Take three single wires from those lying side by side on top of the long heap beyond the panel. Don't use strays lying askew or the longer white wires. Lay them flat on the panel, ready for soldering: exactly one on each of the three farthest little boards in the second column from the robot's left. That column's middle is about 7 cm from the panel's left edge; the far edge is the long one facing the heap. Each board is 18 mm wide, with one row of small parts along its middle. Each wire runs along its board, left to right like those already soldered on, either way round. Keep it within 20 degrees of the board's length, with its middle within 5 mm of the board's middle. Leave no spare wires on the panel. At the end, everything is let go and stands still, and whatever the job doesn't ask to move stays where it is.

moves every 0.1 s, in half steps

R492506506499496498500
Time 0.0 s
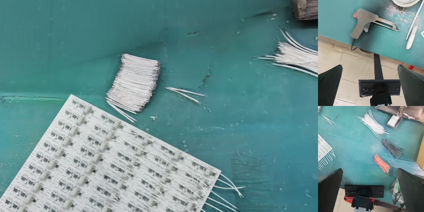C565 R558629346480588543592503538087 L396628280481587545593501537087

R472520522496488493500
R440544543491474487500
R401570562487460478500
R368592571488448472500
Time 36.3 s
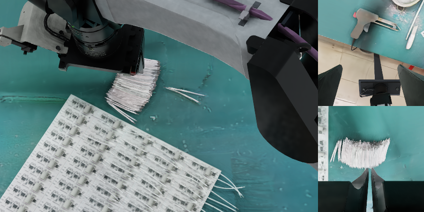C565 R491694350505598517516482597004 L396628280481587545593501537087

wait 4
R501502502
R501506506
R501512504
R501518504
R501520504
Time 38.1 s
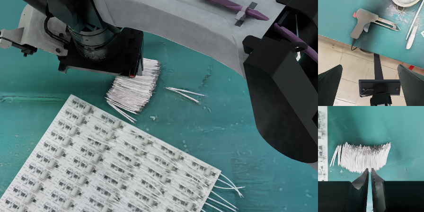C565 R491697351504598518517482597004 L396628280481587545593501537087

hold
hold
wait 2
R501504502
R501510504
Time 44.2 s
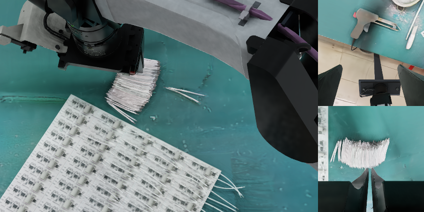C565 R491694350505598518517482597004 L396628280481587545593501537087

hold
R501502502
R501506506
R501512504
R501518504
R503520503
R509520498
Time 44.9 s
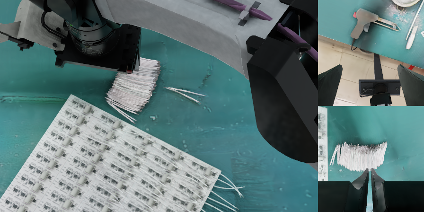C565 R489695351502598519517481597004 L396628280481587545593501537087

R511518497497500495500
R511518497495500495500
R511516498497500495500
R511516498497500495500
R511516498497500495500
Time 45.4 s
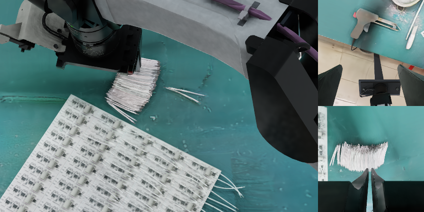C565 R490695351503598519517481597004 L396628280481587545593501537087

R509514498
R504510499
R502508500
R500504500
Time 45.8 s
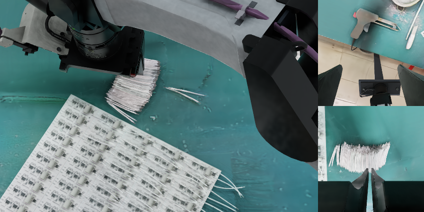C565 R491697351505598518517482597004 L396628280481587545593501537087

hold
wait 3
R500504502
R500510502
R500510500
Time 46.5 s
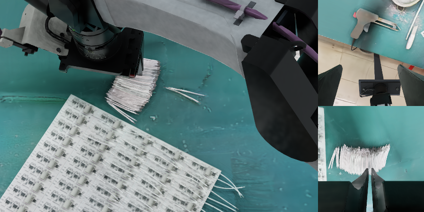C565 R491698351504598518517482597004 L396628280481587545593501537087

R502508500
R502506500
R500504500
R502504500
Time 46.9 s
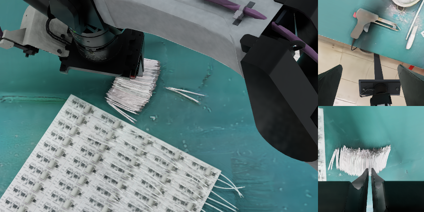C565 R491698351504598518517482597004 L396628280481587545593501537087

hold
R500504500
R500504500
R500504500
R500504500
hold
R500504500
R500506500
R500508500
R500508500
R500508500
R500508500
R500508500
R500508500
R500508500
R500508498
R500508500
R500508500
R500508500
R500508500
R500508500
R500508498
R500508500
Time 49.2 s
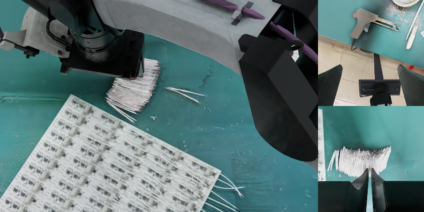C565 R491699351505598518517482597004 L396628280481587545593501537087

R500508498500500500496
R500508500
R500508498
R500508498
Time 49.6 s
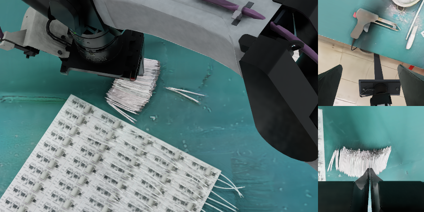C565 R491699351505598518517482597000 L396628280481587545593501537087

R502508500
R498486501501500502500
R495464505504500507500
R492444506509500513500
R490424508510500517500
R492416500506500510500
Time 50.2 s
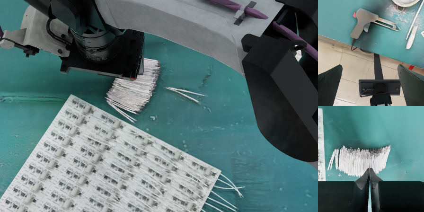C565 R491698351504598518517481597000 L396628280481587545593501537087

R495412495501500502500
R490412491501500502500
R481428491503500505500
R485456492
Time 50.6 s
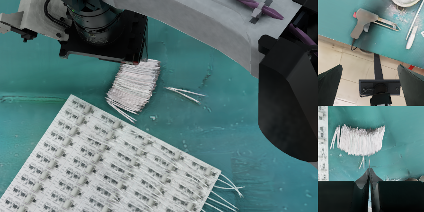C565 R492687350506598517517482597000 L396628280481587545593501537087

R487476495
R487486495
R489486493
R487484493
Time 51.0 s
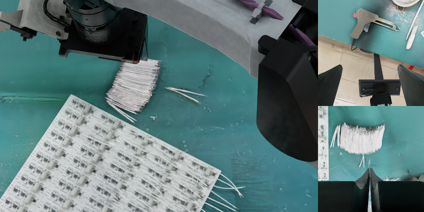C565 R492687351506598517517482597000 L396628280481587545593501537087

R489482493
R489484495
R491490494
R495494497
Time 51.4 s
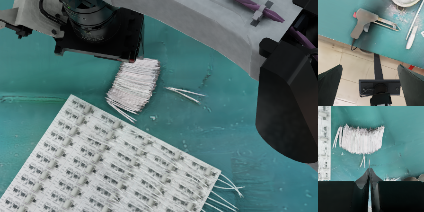C565 R491685350505598518517482597000 L396628280481587545593501537087

R499494498
R500496500
R500496502
R500496500
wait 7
R490504483504508499500
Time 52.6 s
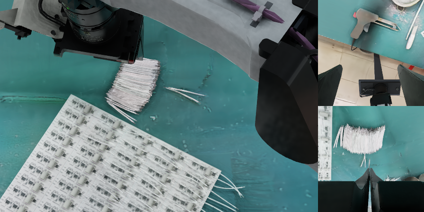C565 R491685350505598517518482597000 L396628280481587545593501537087

R481512467509516498500
R470526445511520497500
R466538436512524495500
R477536449510524494500
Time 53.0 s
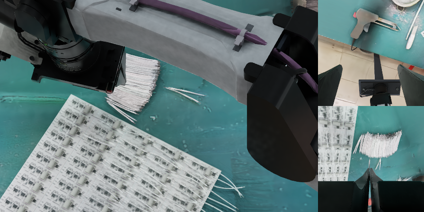C565 R484687340506598521524478595000 L396628280481587545593501537087

R483544461510524492500
R491554471511524490500
R492560475509522490500
R494556480507518489500
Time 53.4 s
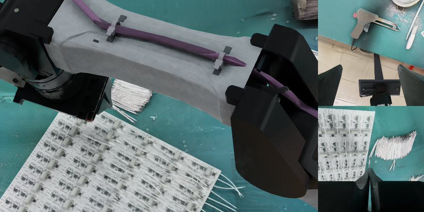C565 R481690334508597524533475591000 L396628280481587545593501537087

R499552485509518490500
R501550494508518492500
R503546497508518492500
R505546497508516492500
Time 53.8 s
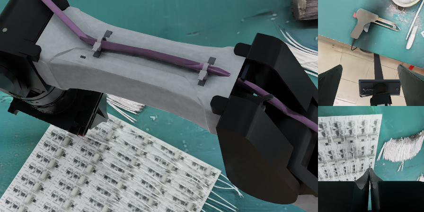C565 R480693332511596526539472587000 L396628280481587545593501537087

R504542499507512489500
R504542499506510491500
R504542501506510491500
R505538503506510491500
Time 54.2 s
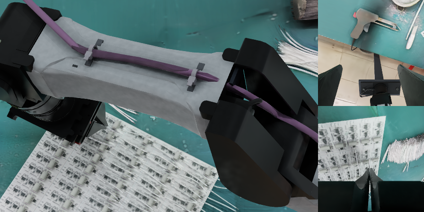C565 R479696331514595527543470585000 L396628280481587545593501537087

R505534503506506491500
R505530505506504493500
R503524505505502495500
R505522505503502495500
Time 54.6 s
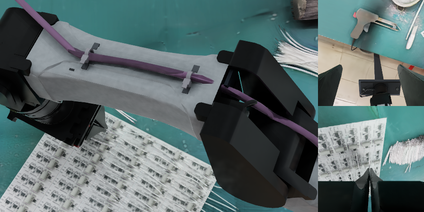C565 R479698330515595528545469584000 L396628280481587545593501537087

R507522504504500493500
R507522506504500493500
R507522504502500492500
R506520501
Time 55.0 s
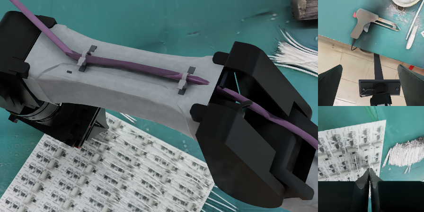C565 R480700331517594529544467583000 L396628280481587545593501537087

R504512501
hold
hold
hold
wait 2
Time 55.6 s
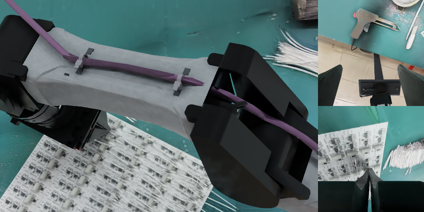C565 R480701331518594529544466583000 L396628280481587545593501537087

R500498500500500502514
R500498500500500502507
hold
R499496498
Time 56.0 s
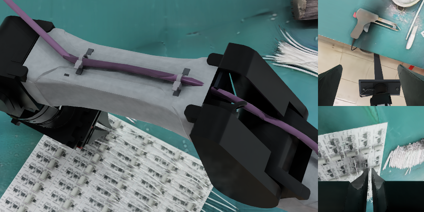C565 R480701331518594530544465583004 L396628280481587545593501537087

R499496498
R499496498
R499496498
R496478499501500504500
R492462500502500509500
R489442503505500514500
R485422504507500520500
R500416527502490517500
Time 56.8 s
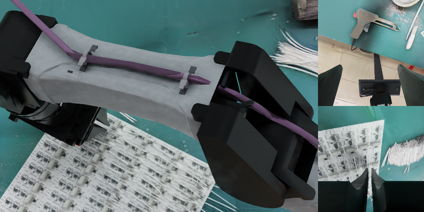C565 R479697331515594530545467583004 L396628280481587545593501537087

R518422545493478511500
R536452564488472505500
R547474577487472501500
R546484573490474500500
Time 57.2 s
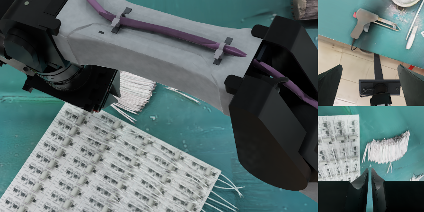C565 R484692340510596526538472588004 L396628280481587545593501537087

R532482553492476500500
R521480540493476502500
R515480532493476504500
R514482528493476504500
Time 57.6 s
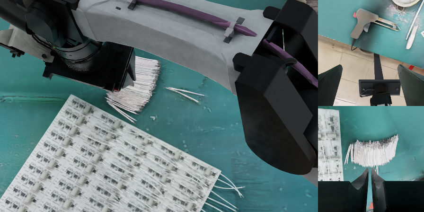C565 R488694346509597522528477593004 L396628280481587545593501537087

R514482528495480505500
R512480528497484505500
R509482523497486505500
R506484520497488505500
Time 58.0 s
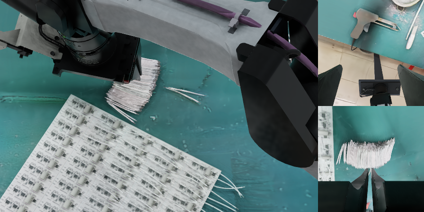C565 R490695348508598519521480596004 L396628280481587545593501537087

R506488518497488505500
R506490518499490506500
R504488515499492504500
R503482513
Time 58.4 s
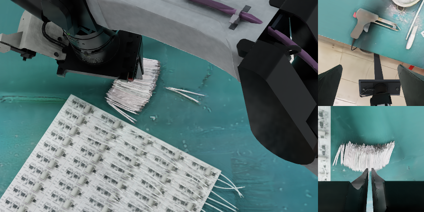C565 R491697349507598517517482597004 L396628280481587545593501537087

R501478513
R501480513
R501478513
R502480511
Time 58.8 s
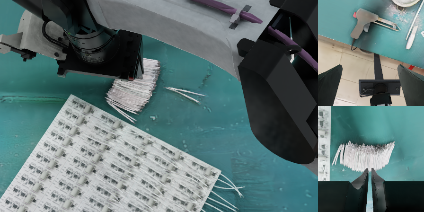C565 R491697350507598517516482597004 L396628280481587545593501537087

R502480511
R498480508
R497482505
R495488503
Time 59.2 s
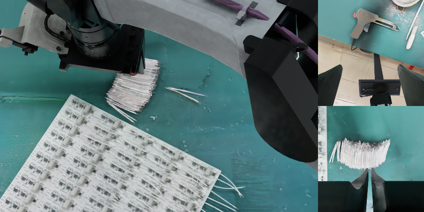C565 R491695351506598517516482597004 L396628280481587545593501537087

R496492501
R498496501
hold
hold
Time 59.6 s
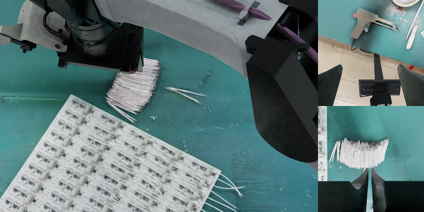C565 R491694351505598518516482597004 L396628280481587545593501537087

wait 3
R501502502
R501506504
R503512503
R503516503
R502518500
R504518499
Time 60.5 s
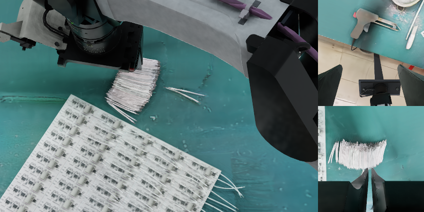C565 R490694352504598518516481597004 L396628280481587545593501537087

R507518498
R507518498
R507518496
R507518496
R507516496
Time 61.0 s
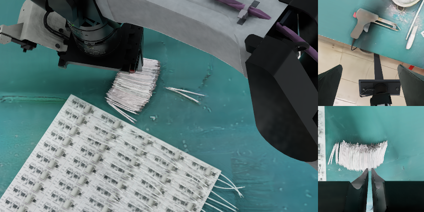C565 R491695352504598518516481597004 L396628280481587545593501537087

R505510497
R502508499
R502506499
R500506500
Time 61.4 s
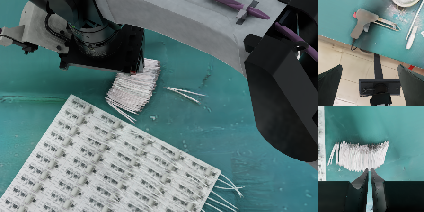C565 R491696351505598518516482597004 L396628280481587545593501537087

R500504500
R500504500
hold
R500508500
R501514502
R501520502
R504518499
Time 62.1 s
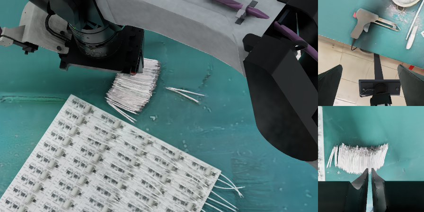C565 R491697352504598518516481597004 L396628280481587545593501537087

R504514499
R503512497
R502510499
R502510499
R500510498
R500512498
R502512499
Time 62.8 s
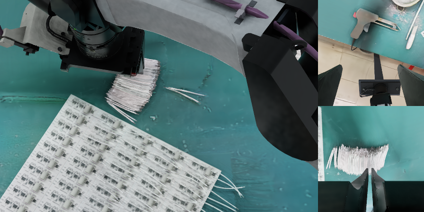C565 R491698352504598518516481597004 L396628280481587545593501537087

R502512499
R502512499
R500512498
R502512499
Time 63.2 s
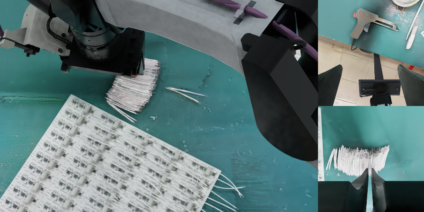C565 R491698352504598518516481597004 L396628280481587545593501537087

R500512498
R500514498
R500512498
R502512499
